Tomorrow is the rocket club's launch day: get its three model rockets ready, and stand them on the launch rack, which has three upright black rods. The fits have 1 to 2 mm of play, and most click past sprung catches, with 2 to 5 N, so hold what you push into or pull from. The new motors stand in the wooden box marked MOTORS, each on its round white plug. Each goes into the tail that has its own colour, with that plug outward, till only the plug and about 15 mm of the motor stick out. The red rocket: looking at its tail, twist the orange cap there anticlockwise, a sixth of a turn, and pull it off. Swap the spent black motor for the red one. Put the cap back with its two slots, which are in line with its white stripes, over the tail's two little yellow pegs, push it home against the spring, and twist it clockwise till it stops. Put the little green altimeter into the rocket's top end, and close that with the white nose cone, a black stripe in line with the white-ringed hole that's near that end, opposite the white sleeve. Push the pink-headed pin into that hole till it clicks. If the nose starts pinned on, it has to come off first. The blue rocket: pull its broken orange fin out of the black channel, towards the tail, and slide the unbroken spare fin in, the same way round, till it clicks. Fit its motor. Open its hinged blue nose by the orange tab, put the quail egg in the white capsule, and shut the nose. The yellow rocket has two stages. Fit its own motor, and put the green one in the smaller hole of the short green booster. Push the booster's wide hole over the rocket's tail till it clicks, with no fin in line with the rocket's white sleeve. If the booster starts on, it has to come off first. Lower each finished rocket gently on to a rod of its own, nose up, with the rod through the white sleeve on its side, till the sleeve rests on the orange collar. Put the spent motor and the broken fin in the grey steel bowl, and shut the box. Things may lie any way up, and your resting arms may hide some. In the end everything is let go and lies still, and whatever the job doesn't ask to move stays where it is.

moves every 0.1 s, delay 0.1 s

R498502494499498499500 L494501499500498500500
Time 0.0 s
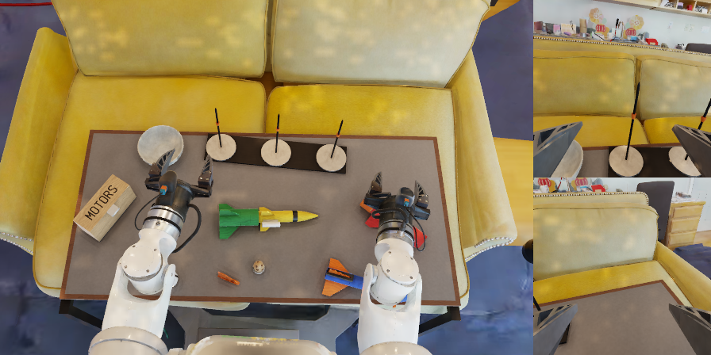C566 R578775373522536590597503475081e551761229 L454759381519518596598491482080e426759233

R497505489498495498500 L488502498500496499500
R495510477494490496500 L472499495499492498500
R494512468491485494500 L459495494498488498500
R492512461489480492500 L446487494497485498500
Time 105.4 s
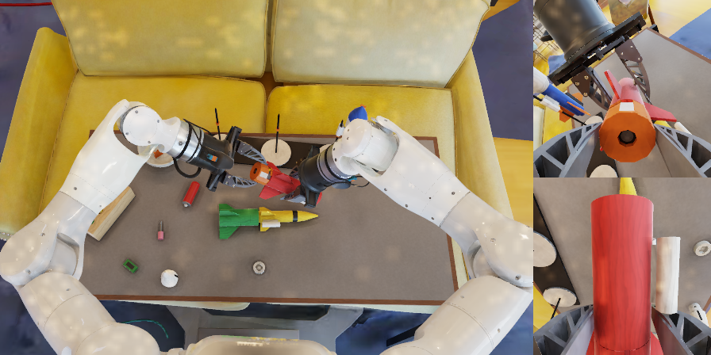C566 R510775366450587505488499401042e597699302 L495758369582557491461543419043e399718305

L500501499477483502490
L500501499475483502490
L500502499475483502490e499494502
L500502500475483502490e499494502
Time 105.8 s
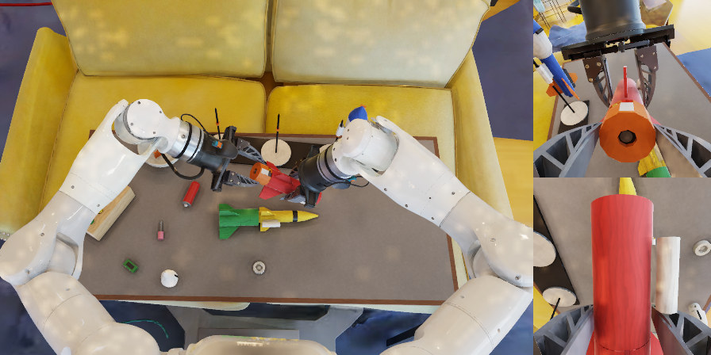C566 R510774366450586505488499401042e597699302 L495758369582557491482511402043e399718305

L500502499475483503490
L500502499479486502490
L501501499484489501490
L500501499488492501490
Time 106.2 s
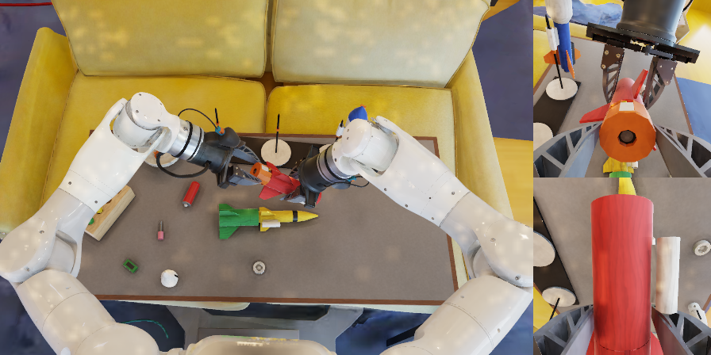C566 R510774366450586505488499401042e597699302 L494758369581558491505478402043e399716305

L500501499491494501490
L501501500496497500490
hold
hold
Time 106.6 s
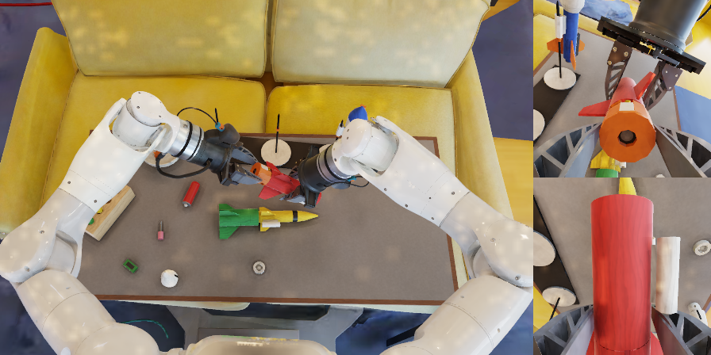C566 R510774366450586505488499401042e597699302 L494758369581558491512469406043e399716305

hold
L499500499
L498499499
L496497500
L494496500
R501501501 L494496501
R502501501 L494496501
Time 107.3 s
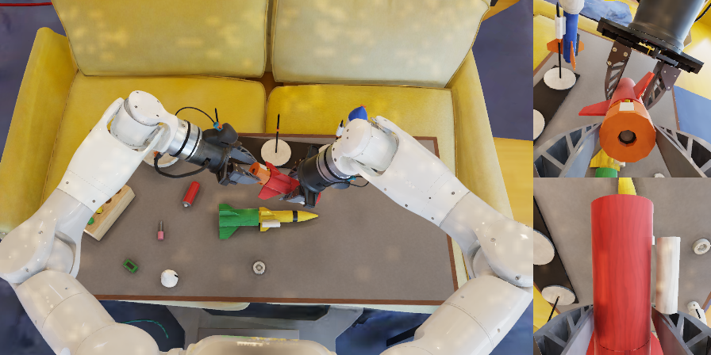C566 R509774365450586505489499401042e597699302 L493758368581557491512469406043e398716305

R502501501 L493495501
R502501501 L494496501
R502501501 L495496501
R502501501 L495496501
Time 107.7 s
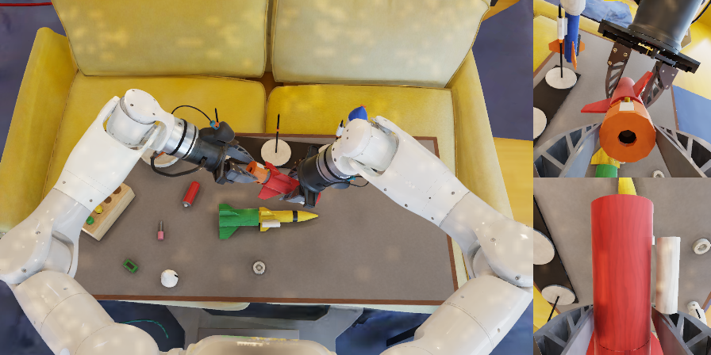C566 R509774365450586505489499401042e597699302 L492756368581557491512469406043e398715305

R501501501 L496497501
L497498501
L498499501
L498499501
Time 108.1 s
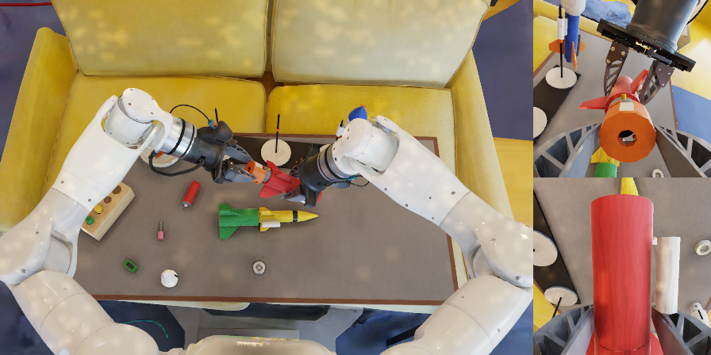C566 R510774366450586505488499401042e597699302 L491756368581557491511468406043e397715305

L498499501
L498499501
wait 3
L495496501
L491493501
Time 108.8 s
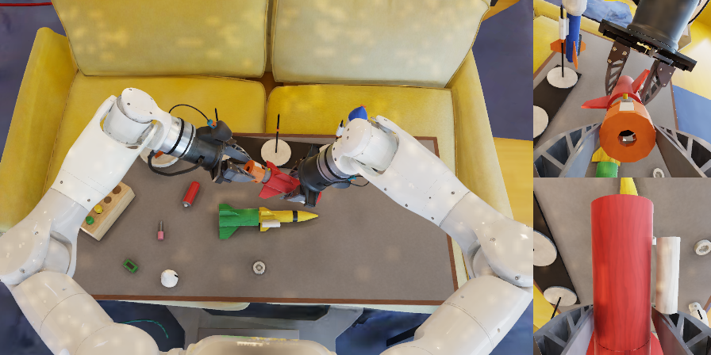C566 R510774366450586505488499401042e597699302 L490756369581557491512469406043e397714304

L485492502501500503490
L481491501501501505490
L477506494502504513490
L474523489503506520490
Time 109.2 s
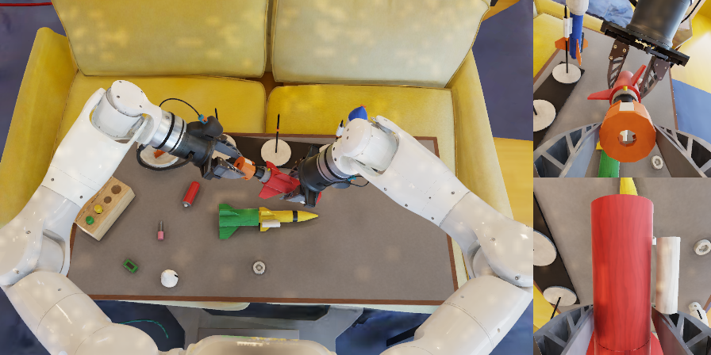C566 R510774366450586505488499401042e597699302 L483753369577563491512472405043e395711304

L472537482504509523490
L469546478505510525490
L467550476506511524490e492488493
L468549475506511523490e492490493
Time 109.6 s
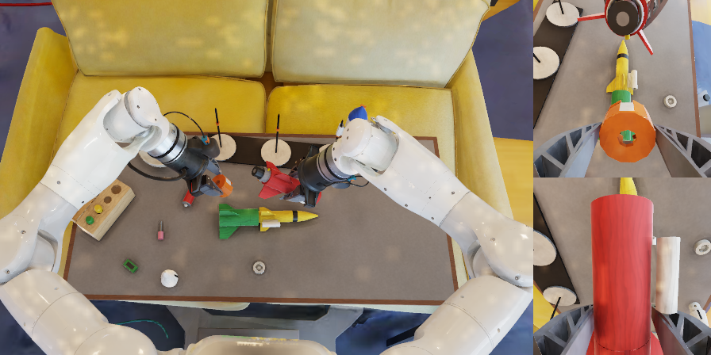C566 R510774366450586505488499401042e597699302 L470769363551586490507484402043e393706303

L466552476507512522490
L469551476506513521490
L471550477506513520490
L474549478506514519490
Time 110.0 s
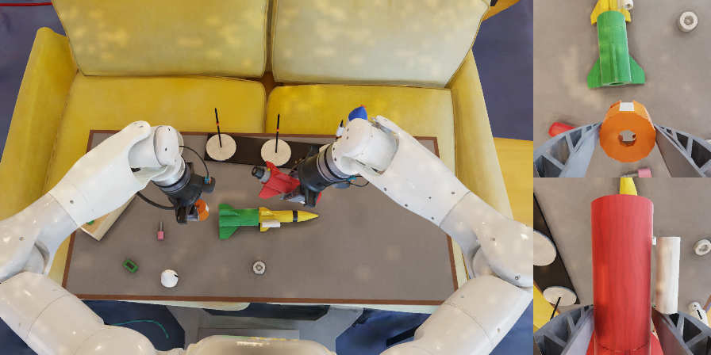C566 R510774366450586505488499401042e597699302 L457787357523597495496495400043e391704301

L481540483505512515490
L489531488503510511490
L497524494501505505490
L501522496
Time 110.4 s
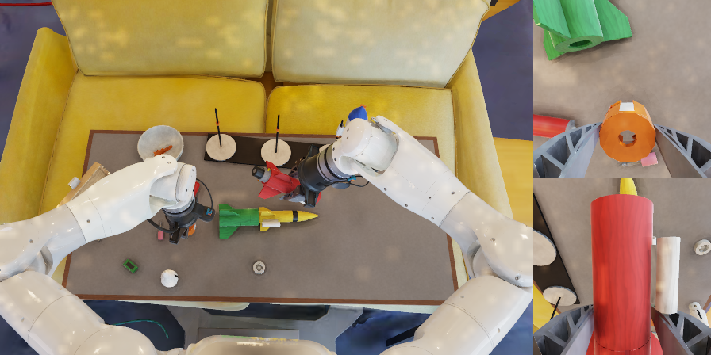C566 R509774366450586505488499401042e597699302 L448804351500600502478502402043e391707301

L500518498
L501515497
L501509498
L501504498
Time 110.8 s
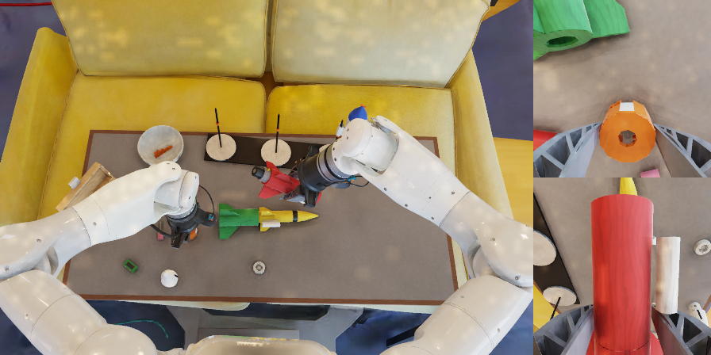C566 R509774366450586505488499401042e597699302 L448810351500600502478502402043e392709302

L501502499
L501502499
L501501498
L501501498
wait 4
L500500500500500500520
L500500500500500500520
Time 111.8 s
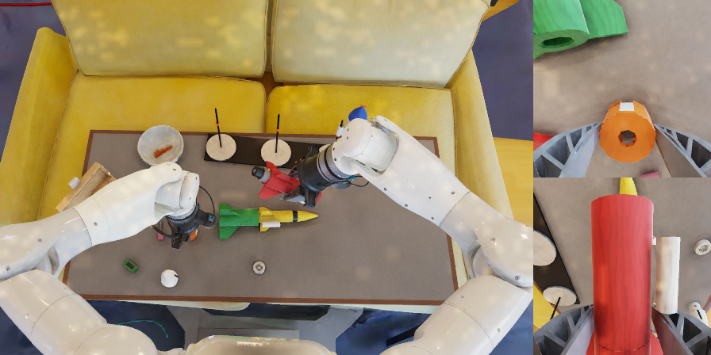C566 R509774366450586505488499401042e597699302 L448810351500600502478502402043e393709302

L500500500500500500517
hold
hold
hold
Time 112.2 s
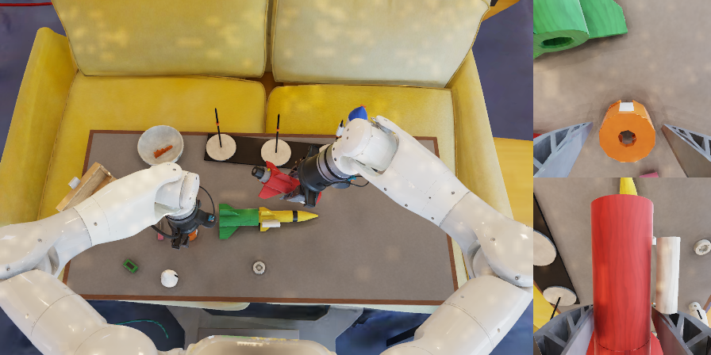C566 R509774366450586505488499401042e597699302 L448810351500600502478502402061e393709302

hold
L500494500
L500488500
L499477502501501500500
L500470503502501499500
L508461509510506497500
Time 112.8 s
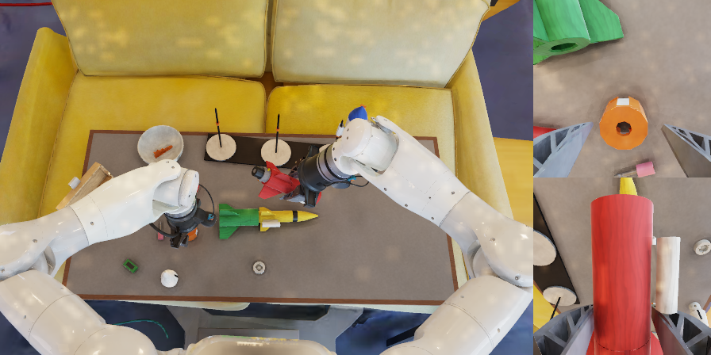C566 R509774366450586505488499401042e597699302 L449804350500600502477502403061e391707301

L515455513516512496500
L526448519520516494490
L533444524521517493490
L535443525521516494485
